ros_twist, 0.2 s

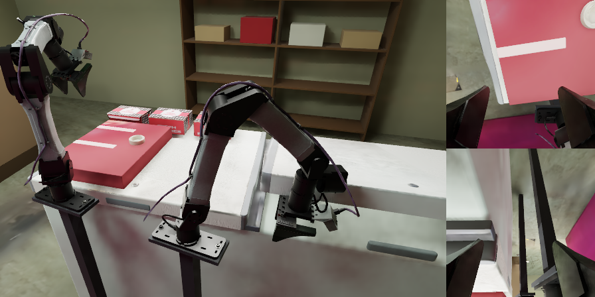R 134 -451 20, -3 8 -100, -99 -14 2, 85. L 268 389 282, 46 -2 -89, -1 -100 1, 86. Camera -477 -523 603, 81 33 -48, 38 -93 1

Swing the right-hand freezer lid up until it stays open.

right_twist: {linear: {x: 0.012, y: 0.007, z: 0.072}, angular: {x: -0.02, y: 0.09, z: -0.01}}
right_gripper: {position: 0.087}
left_twist: {linear: {x: 0.000, y: 0.000, z: 0.000}, angular: {x: 0.00, y: 0.00, z: 0.00}}
left_gripper: {position: 0.087}
